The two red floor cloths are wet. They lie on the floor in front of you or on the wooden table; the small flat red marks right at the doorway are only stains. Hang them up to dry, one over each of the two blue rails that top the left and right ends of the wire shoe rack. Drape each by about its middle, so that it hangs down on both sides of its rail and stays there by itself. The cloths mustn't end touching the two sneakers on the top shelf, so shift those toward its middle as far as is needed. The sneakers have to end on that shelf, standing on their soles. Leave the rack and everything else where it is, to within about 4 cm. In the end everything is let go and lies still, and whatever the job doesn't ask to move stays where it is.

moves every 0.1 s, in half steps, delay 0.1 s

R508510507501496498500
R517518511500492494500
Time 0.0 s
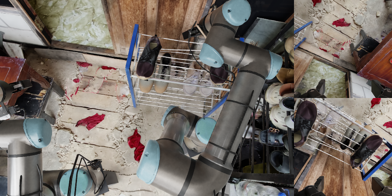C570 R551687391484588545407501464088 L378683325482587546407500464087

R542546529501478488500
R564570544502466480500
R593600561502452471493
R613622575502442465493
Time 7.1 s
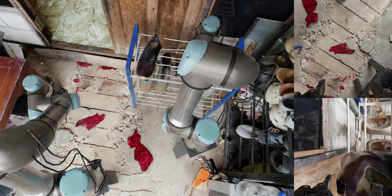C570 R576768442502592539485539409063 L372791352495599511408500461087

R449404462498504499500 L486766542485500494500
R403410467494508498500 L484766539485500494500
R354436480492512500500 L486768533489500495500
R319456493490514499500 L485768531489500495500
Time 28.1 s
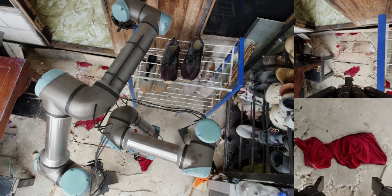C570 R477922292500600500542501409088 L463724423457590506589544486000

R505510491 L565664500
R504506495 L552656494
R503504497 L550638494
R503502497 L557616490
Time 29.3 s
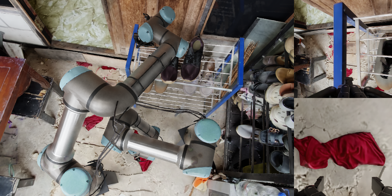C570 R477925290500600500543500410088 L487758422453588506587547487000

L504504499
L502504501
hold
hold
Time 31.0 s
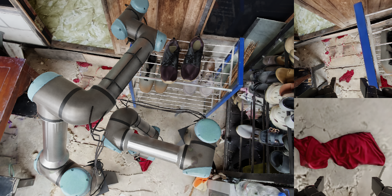C570 R477925290500600500543500410088 L463742420469594511587533463053

L238512440485580473531
L241538430484578477519
L245566423485576481507
L251584418484576485500
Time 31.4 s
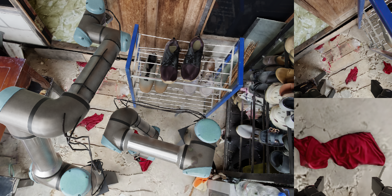C570 R477925290500600500543500410088 L436741415483598511575520438085

L260606415485576487500
L269622413484576489500
L288650413486576490500
L307672412486578492500
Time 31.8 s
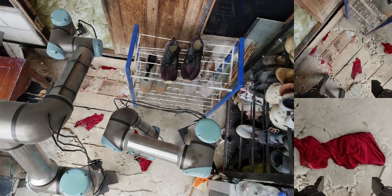C570 R477925290500600500543500410088 L403754404493599508550510414087

L337702415488578492500
L362722416489578495500
L396742421493574496500
L422754425494572498500
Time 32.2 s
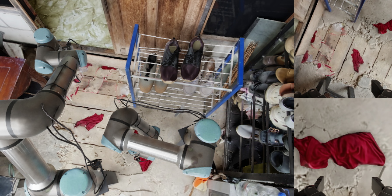C570 R477925290500600500543500410088 L384773396498600504524505403087

L444762429496570499500
L458768431496568501500
L466770432496568501500
L470772433496568501500
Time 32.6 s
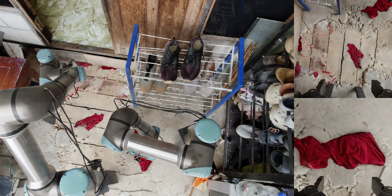C570 R477925290500600500543500410088 L374808387500600502490502401087

L472772433498568501500
L472772433498568499500
L472772433498566499500
L471772435498566499500
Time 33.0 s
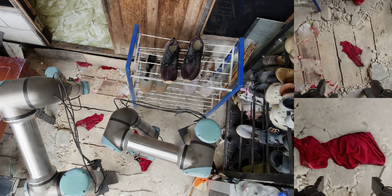C570 R477925290500600500543500410088 L371841380500600501462501407087

R504510501 L473768442498566499500
R508520500 L474766447498564501500
R520548502 L476760455498562501500
R533572501500502500500 L476756462498560499500
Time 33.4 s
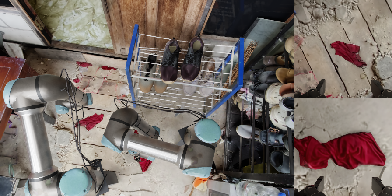C570 R477925290500600500543500410088 L368869374500600500441500419087

R545606503 L478750469500558500500
R558634502 L479748473500558500500
R560640503500504500500 L481728478500554500500
R560638503 L483710480500548500500
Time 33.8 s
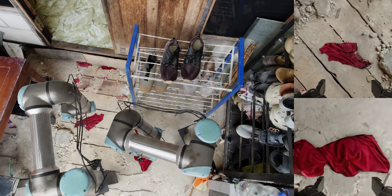C570 R481935291500600500542500409088 L365900370500600500423500436087

R549612502 L486666483500538500500
R539586501 L489626486500530500500
R525556501 L492582491500520500500
R515534500 L495548494500512500500
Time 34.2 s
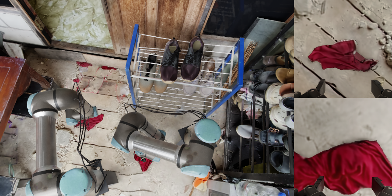C570 R488950291500600500541499409088 L363923368500600500412500452087

R508518500 L497526495
R504508499 L499512498
R504504499 L499506498
hold
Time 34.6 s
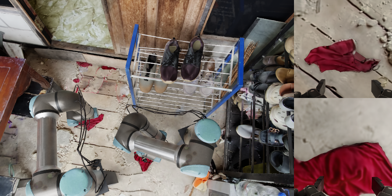C570 R490954291500600500541500409088 L363929368500600500410500456087

hold
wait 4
R505510504
R511520505
R519534508 L501508496
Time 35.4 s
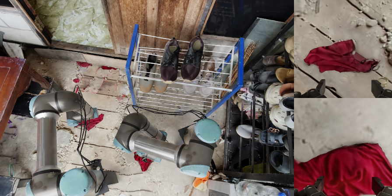C570 R490955291500600500541500409088 L363929367500600500410500457087

R524542509 L500518492
R521542508 L498544479501498496500
R515538505 L496570465504498493500
R510532503 L492604450505498489500
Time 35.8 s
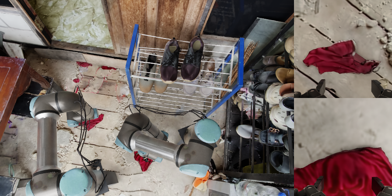C570 R493959292500600500541500409088 L363932366501600500410500456087

R506528502 L490630436508500488500
R504524501 L488636434508500488500
R502520501 L490634435508500488500
R500516500 L493610446505500491500
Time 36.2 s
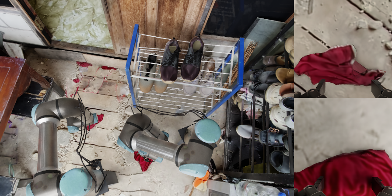C570 R493962292500600500541500409088 L361945359505600502410506456087

R500514500 L493586458504500493500
R501510498 L496556472
R502508499 L499534483
R502504499 L498518491
